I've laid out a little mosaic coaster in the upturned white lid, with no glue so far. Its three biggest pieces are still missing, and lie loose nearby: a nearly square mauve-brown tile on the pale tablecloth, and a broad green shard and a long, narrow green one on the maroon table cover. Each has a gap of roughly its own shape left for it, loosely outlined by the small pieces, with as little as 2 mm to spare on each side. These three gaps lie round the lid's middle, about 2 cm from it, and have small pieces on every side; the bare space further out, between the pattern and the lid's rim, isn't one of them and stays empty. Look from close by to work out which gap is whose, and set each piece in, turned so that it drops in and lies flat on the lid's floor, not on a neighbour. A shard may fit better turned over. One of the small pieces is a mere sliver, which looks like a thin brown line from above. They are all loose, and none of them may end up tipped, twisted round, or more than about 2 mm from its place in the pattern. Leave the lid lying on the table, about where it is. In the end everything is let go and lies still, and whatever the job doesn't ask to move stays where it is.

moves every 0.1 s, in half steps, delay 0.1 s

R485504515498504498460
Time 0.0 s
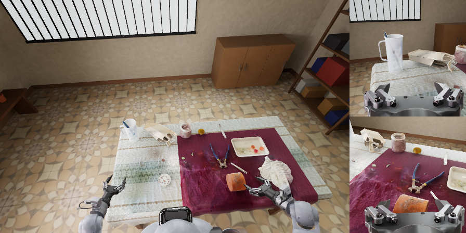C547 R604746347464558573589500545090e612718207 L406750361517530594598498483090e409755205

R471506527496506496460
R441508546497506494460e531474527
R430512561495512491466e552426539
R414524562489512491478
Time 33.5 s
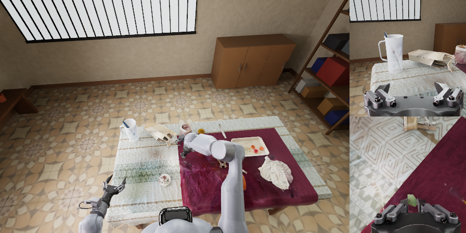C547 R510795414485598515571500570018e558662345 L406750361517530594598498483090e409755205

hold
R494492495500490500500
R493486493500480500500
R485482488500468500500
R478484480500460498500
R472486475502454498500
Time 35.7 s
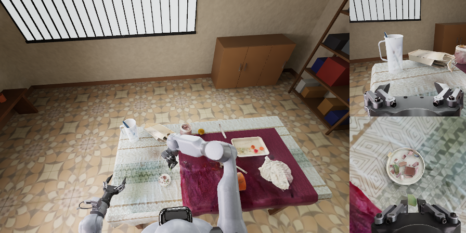C547 R484788385487598487427499568018e551666347 L406750361517530594598498483090e409755205

R469506467500450500500e495536512
R467508469500450500500e502546516
R461508464498452504500
R463508466500452502500
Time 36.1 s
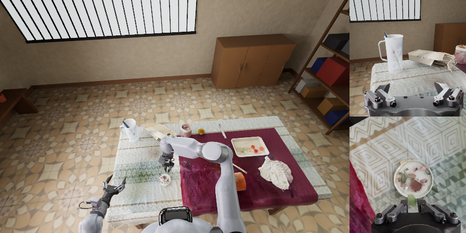C547 R478789378493598483407499537018e549671349 L406750361517530594598498483090e409755205

R467510469502452500500e481534508
R467514469500450500500e487546511
R464516462498452502500
R470520473500458502500
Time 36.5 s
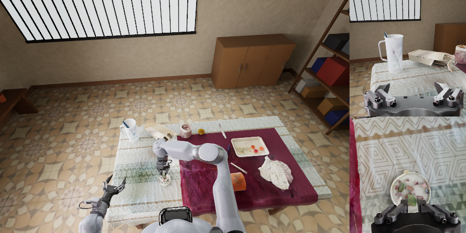C547 R472791372499598483400499502018e545677350 L406750361517530594598498483090e409755205

R476520478500462502500e489548509
R485520486500474500500e501552510
R487516489498484502500
R496510498498492502500
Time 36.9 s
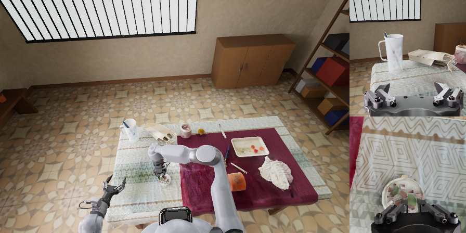C547 R469794369503599483402499478018e542683351 L406750361517530594598498483090e409755205

R498508500
R496506500e506522503
R496506498e508524503
R496506498
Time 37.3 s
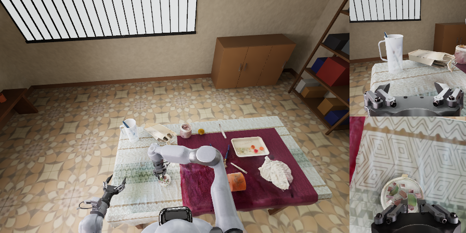C547 R469795369503598483403499476018e543686352 L406750361517530594598498483090e409755205

hold
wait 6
R500502500
R500504500500502500500
R500504500
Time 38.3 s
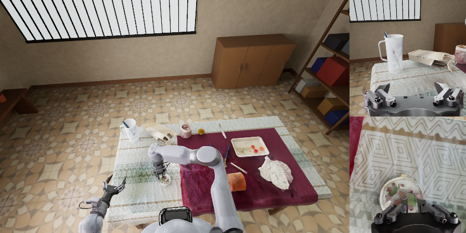C547 R468796369503598483403498476018e543688352 L406750361517530594598498483090e409755205

R500504500
hold
R500504500
Re504512500
Re504512500
hold
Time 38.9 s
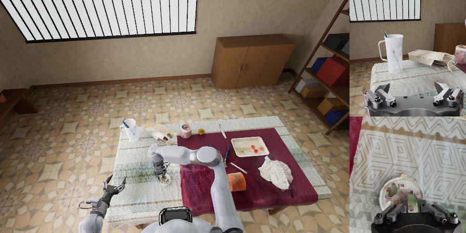C547 R468797368503598483403498476018e543689352 L406750361517530594598498483090e409755205

hold
hold
hold
hold
R500498500
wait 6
R500498500500500500506
R500498500500500500506
R500494500500500500505
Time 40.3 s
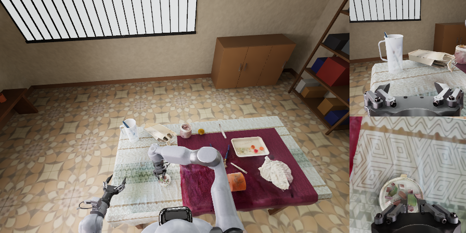C547 R468797369502598483403498477021e544689352 L406750361517530594598498483090e409755205

R500488500
R500484500
R500482500
R500478500
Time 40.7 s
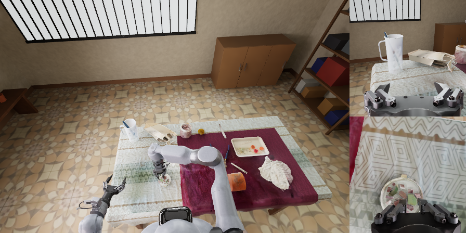C547 R469795369502598482403498477024e544688352 L406750361517530594598498483090e409755205

R498474502
R497472506
R497470510
R493464525500500500536
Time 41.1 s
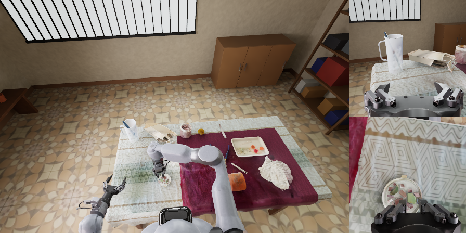C547 R468790369503598482403498477024e544686352 L406750361517530594598498483090e409755205

R490460541502500500536
R487464547502502500527
R488470545500502500509
R487482533
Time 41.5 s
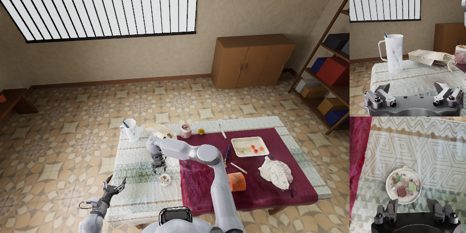C547 R468782377504599483403500477059e542685351 L406750361517530594598498483090e409755205

R486494519
R491498507
R498500504
hold
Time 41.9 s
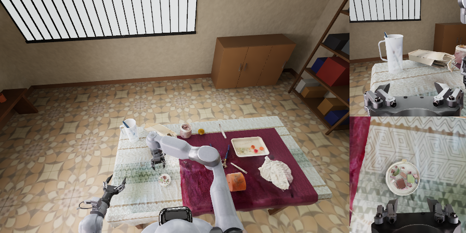C547 R466780380502599483402498478060e542690352 L406750361517530594598498483090e409755205

hold
hold
hold
hold
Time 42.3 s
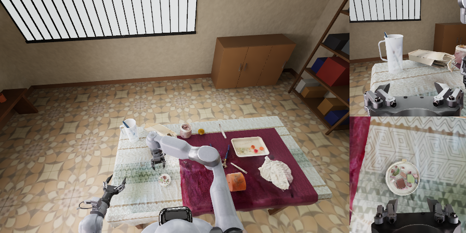C547 R466780380502599483403498478060e542690352 L406750361517530594598498483090e409755205

hold
hold
hold
hold
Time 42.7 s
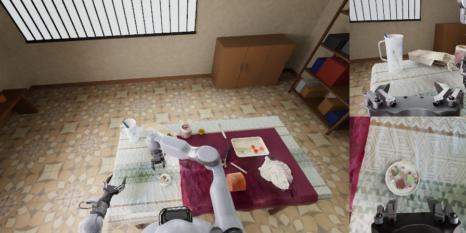C547 R466780380502598483403498478060e542690352 L406750361517530594598498483090e409755205

hold
hold
hold
hold
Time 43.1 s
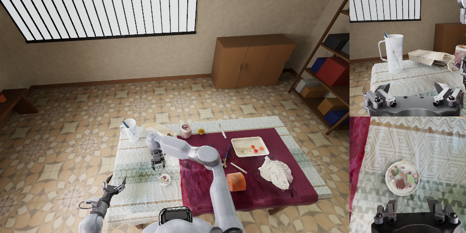C547 R466780380502598483403498478060e542690352 L406750361517530594598498483090e409755205

done
